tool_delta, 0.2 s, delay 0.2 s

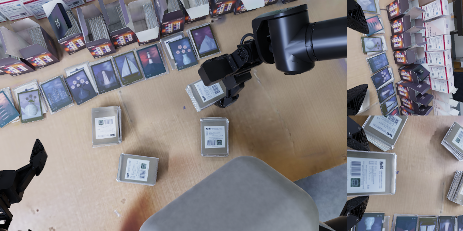R 102 945 223, -36 92 -16, -44 -1 90, 80. L -369 786 68, -7 61 79, 100 2 7, 92. Camera 1020, 0 99 16, 100 0 0

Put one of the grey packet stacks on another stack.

R519454495494501508486
